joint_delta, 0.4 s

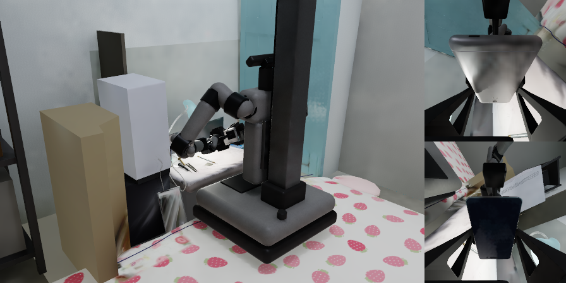R joints -11 58 -29 -91 -34 -79 2, 335 -123 229, 0 100 0, 47 0 88, 77. L joints -19 42 -61 -113 -38 -14 -2, 354 -111 219, 30 -94 -16, -48 0 -88, 76. Camera -1073 1162 894, 72 -60 -34, -64 -77 0

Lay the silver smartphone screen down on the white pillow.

R506502507496496501501513 L501499500500499504502486
